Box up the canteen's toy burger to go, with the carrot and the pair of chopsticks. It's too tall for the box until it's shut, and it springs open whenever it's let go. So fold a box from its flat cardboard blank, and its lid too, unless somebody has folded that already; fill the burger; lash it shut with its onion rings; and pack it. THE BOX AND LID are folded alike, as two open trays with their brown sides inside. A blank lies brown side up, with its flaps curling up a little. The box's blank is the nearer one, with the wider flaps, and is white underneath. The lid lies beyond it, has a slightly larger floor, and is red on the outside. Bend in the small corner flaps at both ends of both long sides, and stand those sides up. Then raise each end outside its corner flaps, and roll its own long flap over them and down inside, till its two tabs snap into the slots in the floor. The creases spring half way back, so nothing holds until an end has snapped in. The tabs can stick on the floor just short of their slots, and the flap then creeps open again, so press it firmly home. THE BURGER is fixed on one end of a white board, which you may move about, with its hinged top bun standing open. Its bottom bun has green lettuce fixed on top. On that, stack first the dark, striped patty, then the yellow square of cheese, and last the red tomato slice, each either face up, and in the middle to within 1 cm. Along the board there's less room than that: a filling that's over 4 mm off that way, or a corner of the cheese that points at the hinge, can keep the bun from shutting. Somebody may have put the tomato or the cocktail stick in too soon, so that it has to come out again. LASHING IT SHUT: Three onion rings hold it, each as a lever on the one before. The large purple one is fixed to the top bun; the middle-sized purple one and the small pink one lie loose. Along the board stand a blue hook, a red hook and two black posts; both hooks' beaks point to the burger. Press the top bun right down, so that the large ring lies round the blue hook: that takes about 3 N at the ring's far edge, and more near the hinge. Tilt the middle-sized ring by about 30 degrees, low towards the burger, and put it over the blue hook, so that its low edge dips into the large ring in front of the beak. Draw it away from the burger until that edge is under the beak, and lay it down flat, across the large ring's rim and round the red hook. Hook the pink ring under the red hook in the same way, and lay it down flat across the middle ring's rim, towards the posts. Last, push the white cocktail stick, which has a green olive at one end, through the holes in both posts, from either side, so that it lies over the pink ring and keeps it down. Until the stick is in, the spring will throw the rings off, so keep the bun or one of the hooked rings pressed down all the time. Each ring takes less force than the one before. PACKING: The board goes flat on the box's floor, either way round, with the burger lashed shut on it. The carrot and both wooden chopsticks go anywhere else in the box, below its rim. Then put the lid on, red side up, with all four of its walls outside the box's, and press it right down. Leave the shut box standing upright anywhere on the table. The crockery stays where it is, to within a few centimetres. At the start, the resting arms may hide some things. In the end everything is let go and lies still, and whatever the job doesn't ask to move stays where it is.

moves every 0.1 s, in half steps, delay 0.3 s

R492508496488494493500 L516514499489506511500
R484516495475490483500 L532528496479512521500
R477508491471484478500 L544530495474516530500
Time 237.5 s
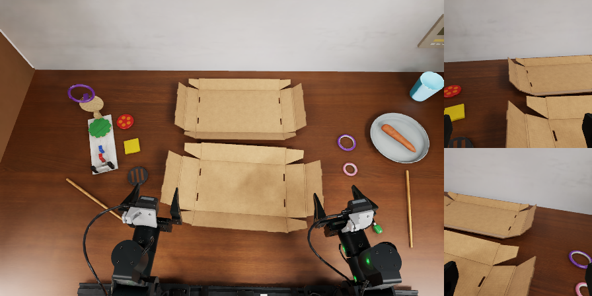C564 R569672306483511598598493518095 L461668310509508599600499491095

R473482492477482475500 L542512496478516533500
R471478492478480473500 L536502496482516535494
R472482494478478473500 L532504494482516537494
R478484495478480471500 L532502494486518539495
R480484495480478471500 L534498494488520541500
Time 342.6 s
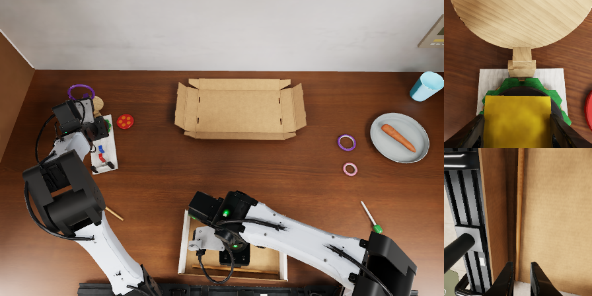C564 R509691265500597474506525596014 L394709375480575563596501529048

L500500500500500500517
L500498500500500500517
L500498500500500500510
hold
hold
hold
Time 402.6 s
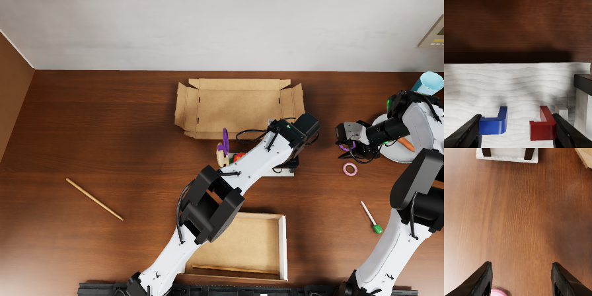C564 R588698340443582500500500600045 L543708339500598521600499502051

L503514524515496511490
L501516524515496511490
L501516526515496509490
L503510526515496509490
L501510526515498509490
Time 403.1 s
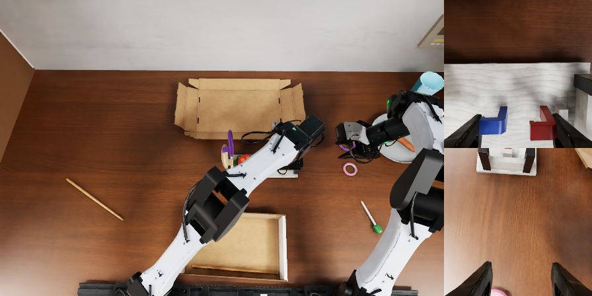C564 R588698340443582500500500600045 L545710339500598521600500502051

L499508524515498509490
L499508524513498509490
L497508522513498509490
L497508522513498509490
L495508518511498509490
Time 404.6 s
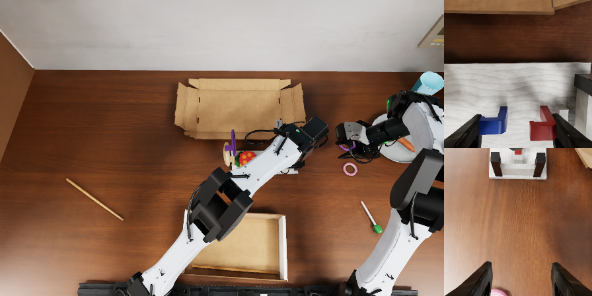C564 R588698340443582500500500600045 L546711342496596528600503503051

L496506498
L496506498
L496506498
L496506498
L498506498
L498506496498500500518
L498504498498500500518
L500506496498500500515
L505508490494502496500
L509508487492502494500
L507508488492502494500
L507478488492502494500
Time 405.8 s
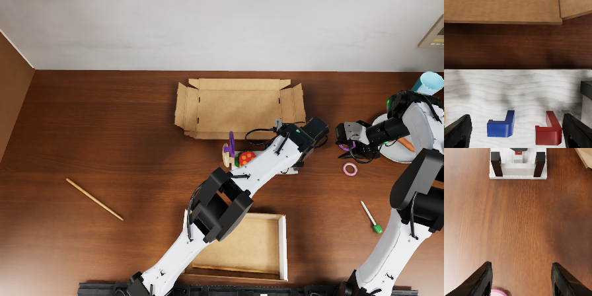C564 R588698340443582500500500600045 L544711343493595531600506504067

L505446490494502496500
L512438501
L514424501505500488500
L505422488505500488500
L482416471505502480494
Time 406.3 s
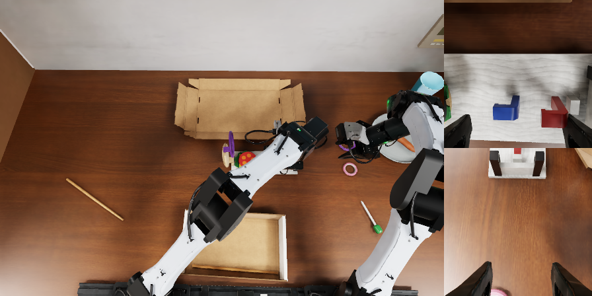C564 R588698340443582500500500600045 L543709340492597525600507503067

L464398462508502469494
L464388462512504463488
L454390467512504461488
L446408465510506463488
L442422461506510466488
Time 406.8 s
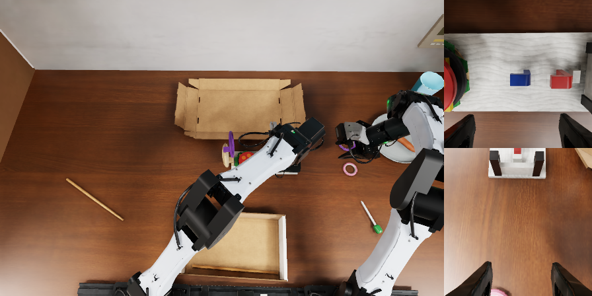C564 R588698340443582500500500600045 L540702335499597525600501503059

L438432465504512464488
L434436472502512460488
L440444475502514462488
R474508501 L441450479500516460488
R446518501 L443456479500518458488
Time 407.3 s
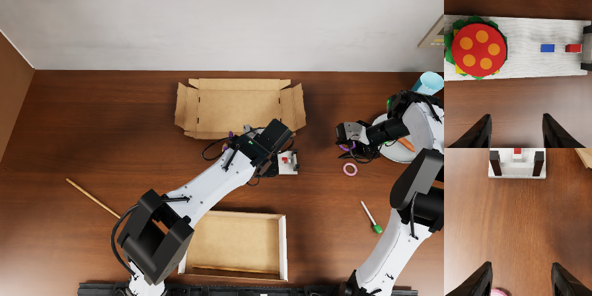C564 R588698340443582500500500600045 L527691328518594528598480503036

R430516502 L443458481500518460488
R422506502 L447460487502520458489
R422494508504506500500 L452462493503520454491
R430484508504508502500 L460464496506520458494
R454472509504508502500 L468470504499524456495
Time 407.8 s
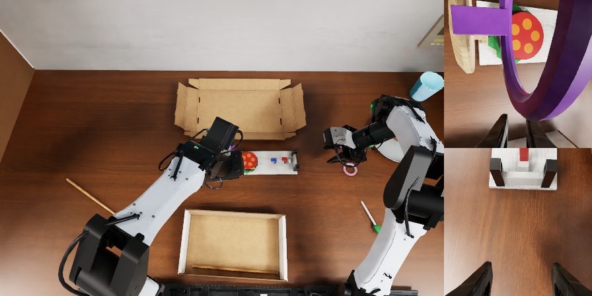C564 R579705339444582496497503600045 L510689325537590523592461504012

R479464511506508504500 L475474513495526452500
R495462514508508504500 L474488528489528449500
R497462514510506503500 L481492545491528446500
R499462514510506503500 L493488556499526448504
R499462514510506503500 L503486558505522454500
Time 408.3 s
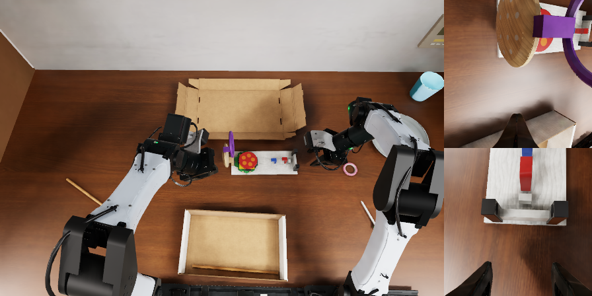C564 R569709339444583493497506600045 L498690325558581512581441507000

R499468512510504501500 L511478545512518463500
R500482506506502502500 L518480541517512475500
R500496500 L522480537519508483500
L522486535515504487500
R502504498 L520490535513504489500
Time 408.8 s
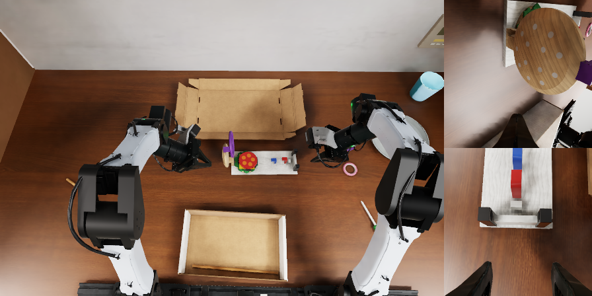C564 R569704341444583499499501600045 L495697333576565495566425508000

L520488531511502489500
L522486529511502489500
L524484527510502491500
L523484525508504492500
L524484527510502491500
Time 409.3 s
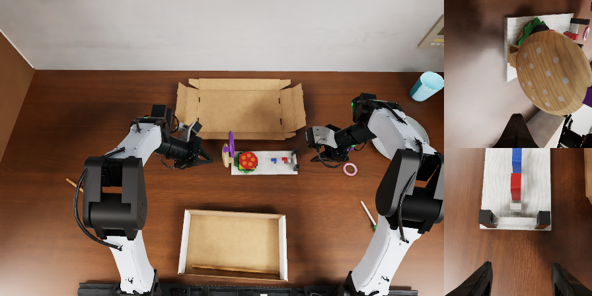C564 R569704341443582499499501600045 L496700336577564497564424506000

L519482523510502491500
L519478519508502492500
L517476515508502492500
L517474515508502492500
L517474515508502492500
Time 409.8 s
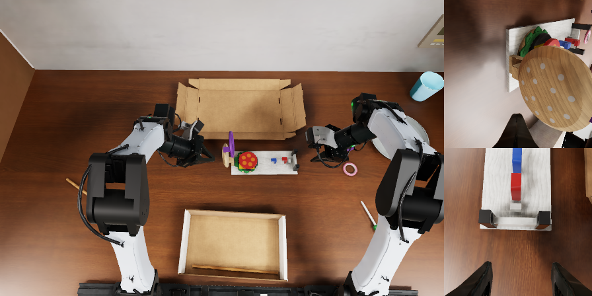C564 R569704341443582499499501600045 L497701338577564497564423505000

L517474515508502492500
L515478511508502492500
L508484508506502494500
L504490504
L502492502
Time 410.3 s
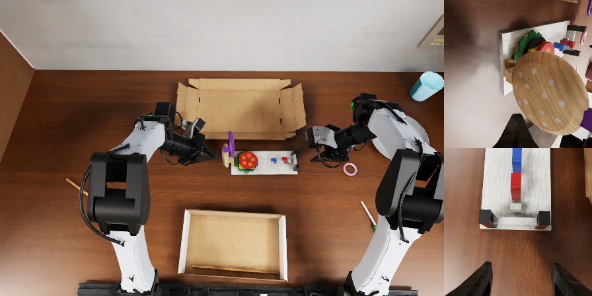C564 R569704341443582499499501600045 L498700340578563498563422504000

hold
hold
hold
R484526495 L502498502
R467550488500502500500 L504496502
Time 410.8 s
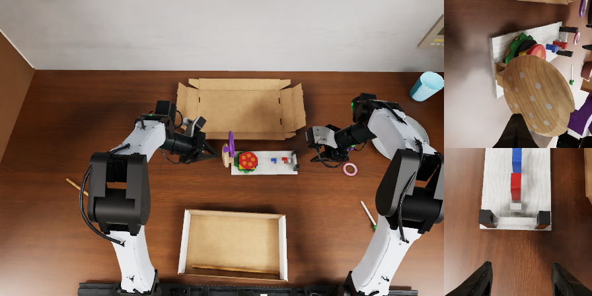C564 R569704341443582499499501600045 L499699340579561498561421503000

R469540484 L504496502
R461520484492502500500 L502496502500502502500
R460508496 L504496504
R466504498 L504496504
R476498495 L504502500498502502500
R488492501 L520500497
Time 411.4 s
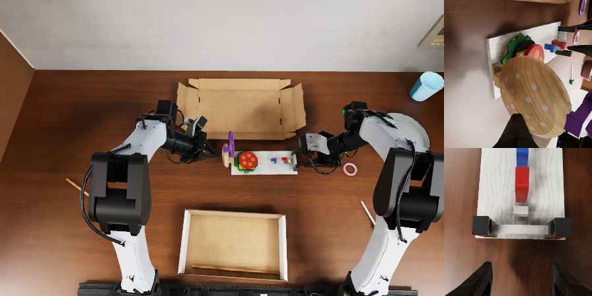C564 R564712339444583500500500600045 L500698341580561498561420501000

R492492500 L538496496
R492492500 L550496497496500506500
R492492502 L556494495495498510500
R492492502 L560494495497498514500
R490490503 L564492494499500516500
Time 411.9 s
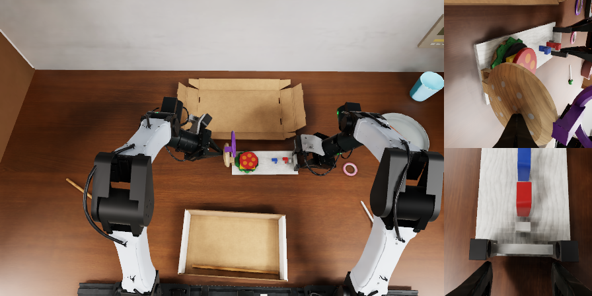C564 R563713339444583499500502600045 L504697341579561498561421499000

R490490503 L552492491499500514500
R488490503 L548500491499502512500
R488490503 L541504490499500510500
R488490503 L540508492498500508500
R490490503 L533508490498502508500
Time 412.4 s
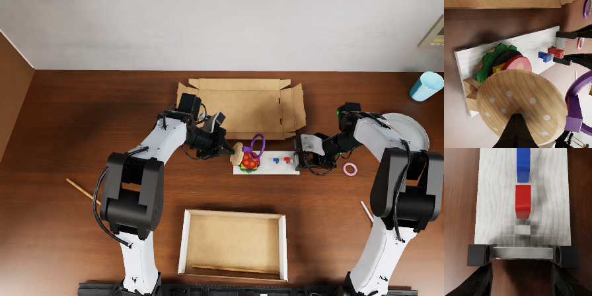C564 R563713339445583499501502600045 L512697342574567498567426501000

R490490503 L529510490498502506500
R490492503 L527512490
R490492503 L529514490498502504500
R490494503 L531518490
R490494501 L527518490496502504500
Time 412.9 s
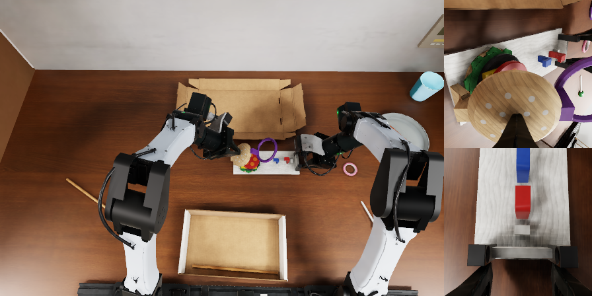C564 R563713339446584499501502600045 L516698342571570498570429501000

R490494503 L523518489
R490494501 L517520489496502504500
R492494502 L515520489496502504500
R492494500 L515520487496502504500
R492496502 L513520487496502504500
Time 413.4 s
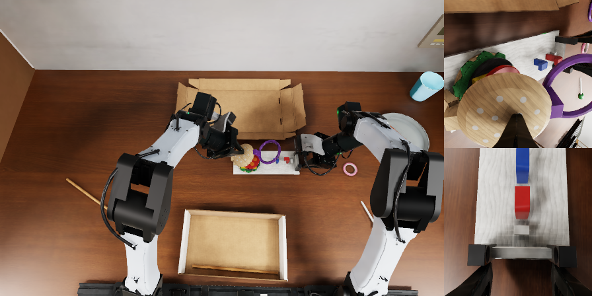C564 R563713339445584499501502600045 L519698342570571499571430500000

R492496502 L509520487494502502500
R492496500 L507520488494502502500
R494496500 L505518488494502502500
R494498500 L505518490494502502500
R496498500 L501516490
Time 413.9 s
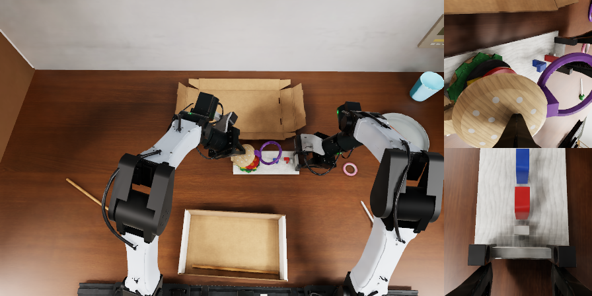C564 R563712339445584499501502600045 L520698342570571500571430499000

L500516492
L498512494
L496512494
L496510494
L496510496
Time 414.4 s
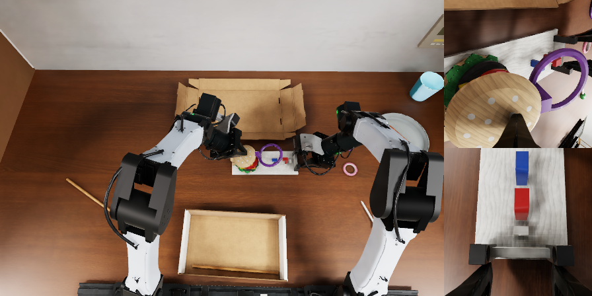C564 R562712339444583499501502600045 L521699342570571499571430499000

R504502500 L494508496
R504502500 L494508496
R504502500 L494506498
R504502500 L494506498
R504504500 L496506498
